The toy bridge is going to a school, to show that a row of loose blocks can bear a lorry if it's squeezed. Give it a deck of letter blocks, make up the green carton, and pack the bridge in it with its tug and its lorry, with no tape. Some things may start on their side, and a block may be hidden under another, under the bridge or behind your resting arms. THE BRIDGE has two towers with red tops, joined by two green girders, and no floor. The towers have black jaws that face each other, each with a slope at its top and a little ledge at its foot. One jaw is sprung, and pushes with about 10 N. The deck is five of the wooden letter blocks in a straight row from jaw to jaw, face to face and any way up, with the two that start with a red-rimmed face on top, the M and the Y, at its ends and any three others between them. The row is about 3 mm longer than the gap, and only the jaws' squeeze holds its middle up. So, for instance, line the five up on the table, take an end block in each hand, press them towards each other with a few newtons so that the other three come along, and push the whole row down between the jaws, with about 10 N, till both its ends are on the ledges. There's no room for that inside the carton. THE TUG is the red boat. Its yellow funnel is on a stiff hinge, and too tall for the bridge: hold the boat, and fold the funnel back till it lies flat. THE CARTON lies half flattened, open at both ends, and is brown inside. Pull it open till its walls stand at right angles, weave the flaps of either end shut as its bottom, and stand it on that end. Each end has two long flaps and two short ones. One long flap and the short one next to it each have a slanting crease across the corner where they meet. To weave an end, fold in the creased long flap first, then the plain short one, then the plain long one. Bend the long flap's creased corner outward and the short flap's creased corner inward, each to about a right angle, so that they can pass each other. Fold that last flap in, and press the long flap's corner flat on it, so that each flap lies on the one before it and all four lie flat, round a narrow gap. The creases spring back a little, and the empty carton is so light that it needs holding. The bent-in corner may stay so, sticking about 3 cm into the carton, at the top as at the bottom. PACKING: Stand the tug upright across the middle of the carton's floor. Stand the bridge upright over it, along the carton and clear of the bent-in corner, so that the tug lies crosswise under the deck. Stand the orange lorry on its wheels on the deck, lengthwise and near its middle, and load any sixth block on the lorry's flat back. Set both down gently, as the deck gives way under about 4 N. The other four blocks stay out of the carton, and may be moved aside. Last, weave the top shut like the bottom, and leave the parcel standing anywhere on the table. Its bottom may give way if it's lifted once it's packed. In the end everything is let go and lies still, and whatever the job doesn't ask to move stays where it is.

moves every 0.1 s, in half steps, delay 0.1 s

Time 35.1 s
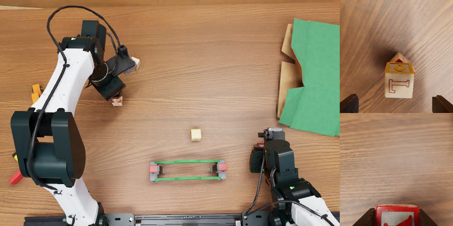C571 R566717297502578563600501497029 L454701338508599509565501424059

L502538495
L500530496
L501522497499504498500
L501518497
L502516499
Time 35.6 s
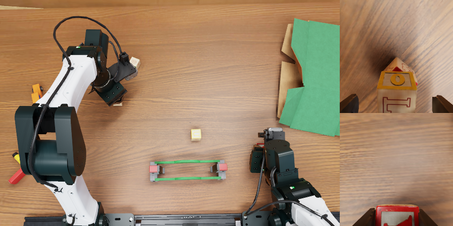C571 R566717297502578563600501497029 L454708337508599508565501424059

L502516499
L504514498
L504512500
L503510501
L503506501
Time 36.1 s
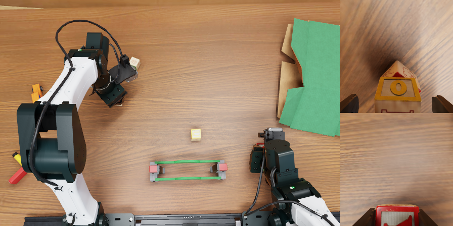C571 R566717297502578563600501497029 L454711337508599508565501424059

L504502498
hold
hold
hold
hold
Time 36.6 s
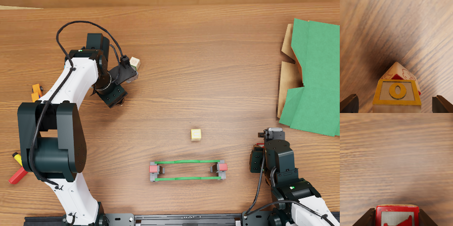C571 R566717297502578563600501497029 L454711337509599507564500423059

hold
hold
hold
L500500500501500502460
L500500500501500502460
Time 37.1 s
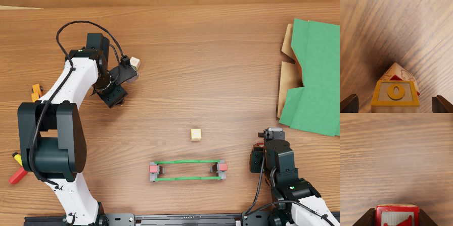C571 R566717297501578563600501497029 L454711337509599507564500423037

L500498500501500502475
L500498500501500502484
L500498500501500502484
L500498500501500502484
L499450512507500501490
L500400522516500501490
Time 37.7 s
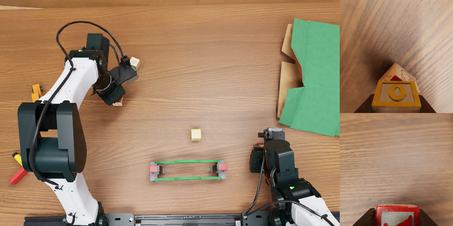C571 R566717297501578563600501497029 L454711337509599507564500423029

L523408511516510501490
L547426506518518500490
L567462478509526500490
L561486470501524502490
L561492461500524500490
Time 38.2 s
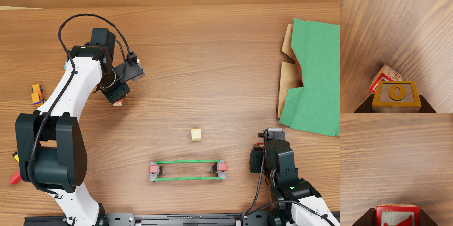C571 R566717297501578563600501497029 L462703334510599509556502417029

L564490462503524501490
L576488459504526500490
L556484477506520499490
L553484476506520499490
L560486473506522499490
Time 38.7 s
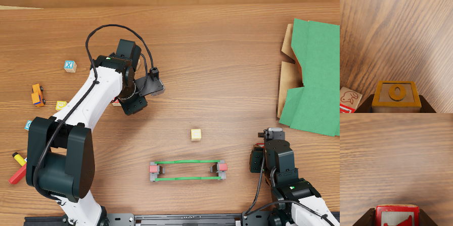C571 R566717297501578563600501497029 L473705326510599506544500410029

L574486464506526499490
L577488462506528499490
L576488463508526498490
L572488465506526499490
L572494465504526498490
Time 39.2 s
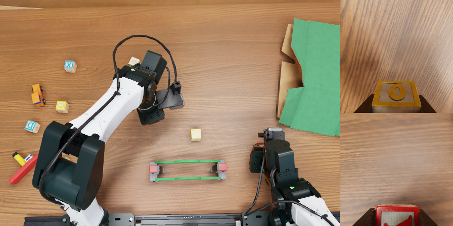C571 R566717297501578563600501497029 L489706318512599504525501403029

L572500465503526501490
L574508464501526502490
L579504466502526499490
L583500473504524498490
L582492482505522497490
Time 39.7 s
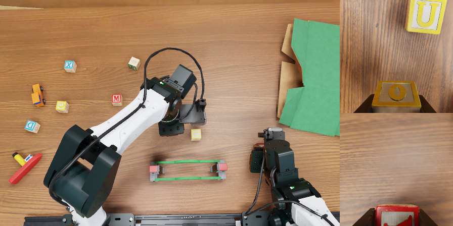C571 R566717297501578563600501497029 L502707310512599502508501400029

L567486496507516496490
L537502502505506497490
L513516505502500499490
L502528499499500503490
L493534490496498506490
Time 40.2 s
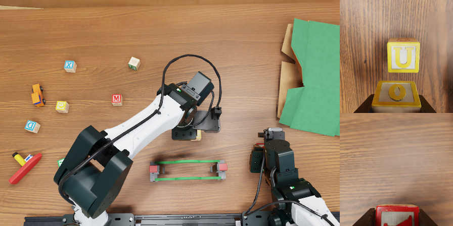C571 R566717297501578563600501497029 L510708308514599503500503400029

L490534489495498507490
L492526493495498504490
L496520495
L496520500
L496522502
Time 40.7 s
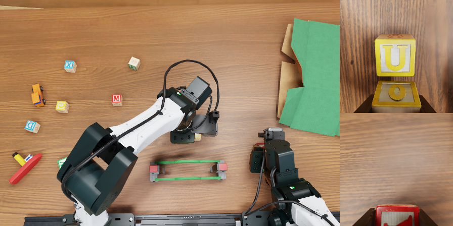C571 R566717297501578563600501497029 L509712306513599501500501400029

L496524502
L496520500
L496514500
L498510501
L498508501
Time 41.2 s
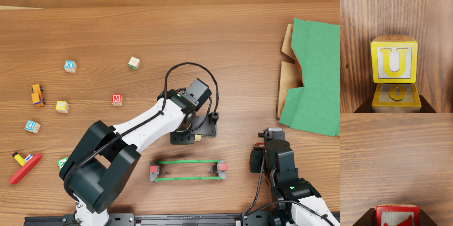C571 R566717297501578563600501497029 L509715306512599501500501400029

L498508501
L498508501
L498506501
hold
hold
hold
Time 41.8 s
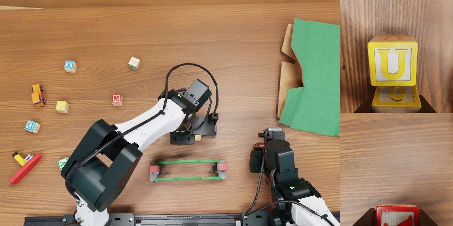C571 R566717297501578563600501497029 L509716306512599500500500400029

L502504504
L504510503
L503512501
L503510501
L502510499
L501508497
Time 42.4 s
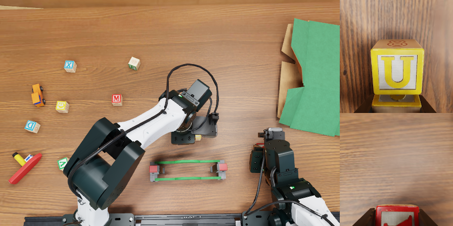C571 R566717297501578563600501497029 L509718307512599500500500400029

L499504498
hold
hold
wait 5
L499502498501498502540
L501500497501498502540
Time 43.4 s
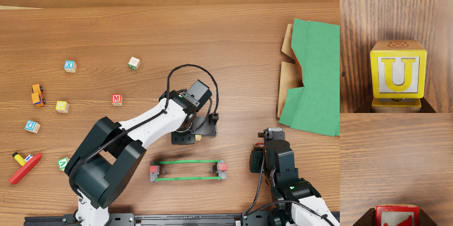C571 R566717297501578563600501497029 L509718307511599500500500400043

L500500500500498500528
hold
hold
hold
hold
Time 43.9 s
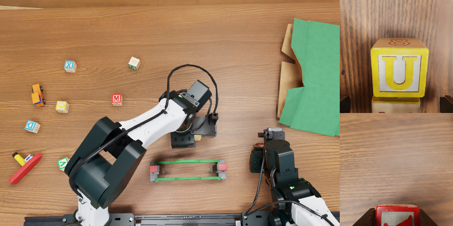C571 R566717297501578563600501497029 L509718307511599501501500400071

hold
L512476512506500495500
L522450523511500490500
L520418523511500490500
L520386523513500489500
L504382545515486486500
L488396566516472483500
L479424561514470487500
L467448565506464490500
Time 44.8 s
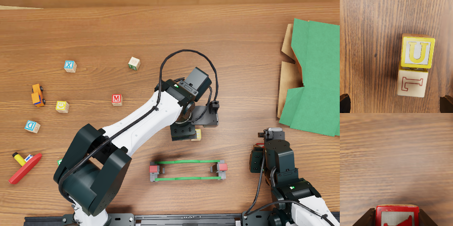C571 R566717297501578563600501497029 L507705313514599506511504401071

L464458568505462491500
L470462566505466491500
L468466567505468491495
L466470568503470492495
L459468576503466492500
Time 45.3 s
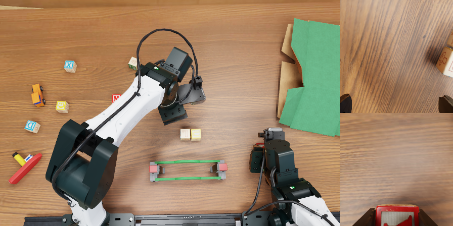C571 R566717297501578563600501497029 L499701325515598511533505406067

L474472557503476492500
L474474557505478491500
L470474561504476489500
L458472574504472489500
L467474560503476492500
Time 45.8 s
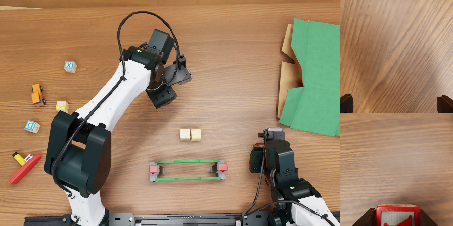C571 R566717297501578563600501497029 L490698337515598515551505414067

L472474561505478491500
L470474566505476491500
L459474576506470490500
L467476560505476491500
L466478559505476491494
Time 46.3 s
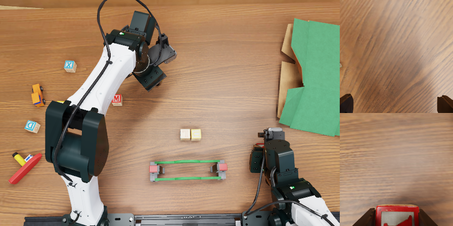C571 R566717297501578563600501497029 L482696350515597520565506424067

L467478565504474489494
L459480576505468488500
L452484579505464488500
L453486576505462488500
L463488565506466490500
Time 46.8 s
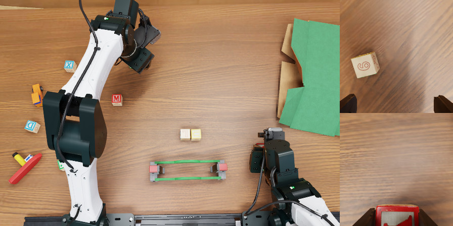C571 R566717297501578563600501497029 L473696363514596525579504439061

L464496562508462489500
L467500560508462489500
L469498555509466491500
L478492537508476494500
L487484524507486496500
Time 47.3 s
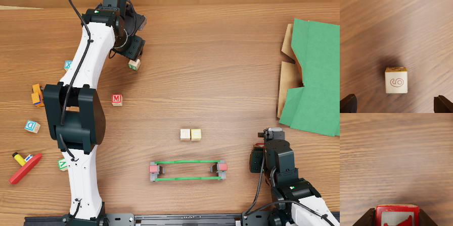C571 R566717297501578563600501497029 L467699372513595530590501456061

L494480519506494499500
L494482516506496499500
L495498509503498501500
L496512502
L499520498498500501500
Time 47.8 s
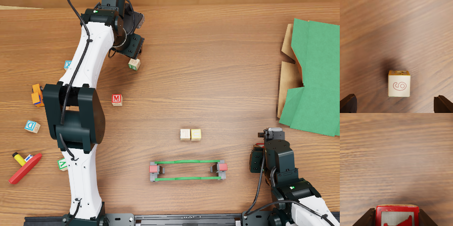C571 R566717297501578563600501497029 L467698374513594532591501459061

L498530487494500501500
L499528485492500502500
L499526485492500502500
L502524490
L505528491496502502500
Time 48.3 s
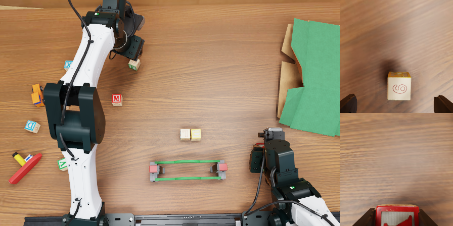C571 R566717297501578563600501497029 L467701373513594531591500460061

L505532491
L505532491
L503522492
L501516493
L501514493
